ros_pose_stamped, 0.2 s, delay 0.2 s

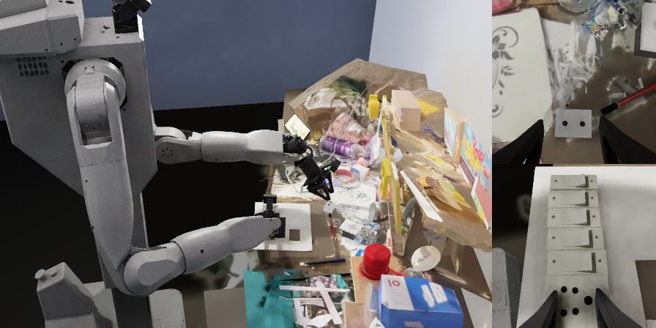R 484 -101 38, 19 68 -71, 97 -25 1, 31. L 723 17 62, 54 -37 -76, -56 -83 1, 47. Base. Camera 136 -1534 1307, 15 81 -56, 98 -18 0
right_pose: {position: {x: 0.4842, y: -0.1006, z: 0.0380}, orientation: {x: -0.730, y: -0.565, z: -0.307, w: 0.230}}
right_gripper: {position: 0.0312}
left_pose: {position: {x: 0.7233, y: 0.0169, z: 0.0617}, orientation: {x: 0.897, y: -0.275, z: 0.331, w: 0.104}}
left_gripper: {position: 0.0466}
base: {forward: 0.0000, left: 0.0000, turn_left: 0.000}

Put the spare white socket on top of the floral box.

right_pose: {position: {x: 0.4843, y: -0.0905, z: 0.0472}, orientation: {x: -0.738, y: -0.565, z: -0.295, w: 0.224}}
right_gripper: {position: 0.0307}
left_pose: {position: {x: 0.7226, y: 0.0119, z: 0.0629}, orientation: {x: 0.896, y: -0.277, z: 0.331, w: 0.108}}
left_gripper: {position: 0.0478}
base: {forward: -0.0001, left: 0.0001, turn_left: 0.000}
